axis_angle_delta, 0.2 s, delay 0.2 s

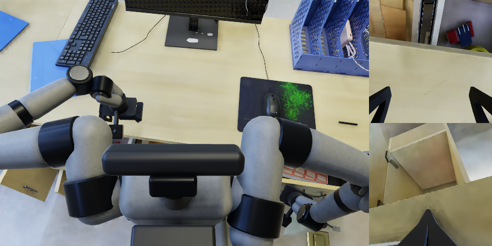R 112 -430 -163, 50 -15 -85, 46 88 12, 0. L 309 185 74, 2 2 -100, 2 100 2, 89. Camera -113 -9 859, 46 -1 -89, -1 -100 1

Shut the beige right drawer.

right position: 7.5 -1.1 -0.4; rotation: -0.36 -0.93 0.05 12.9
